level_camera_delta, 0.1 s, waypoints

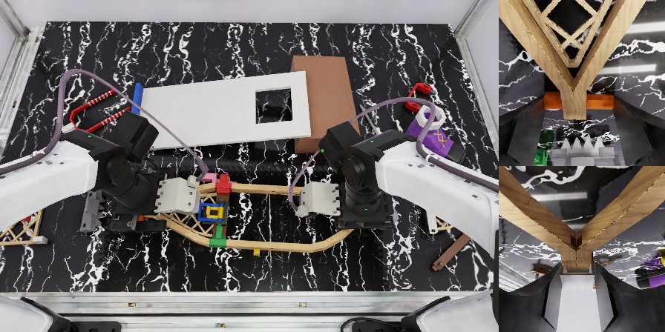R 262 680 232, 23 97 0, 4 -1 100, 32. L -205 704 251, 23 97 -2, -7 0 -100, 71. Camera 724, 1 89 45, 100 -1 0

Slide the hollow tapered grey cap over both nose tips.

R496501499500502500487 L500500501500500500484
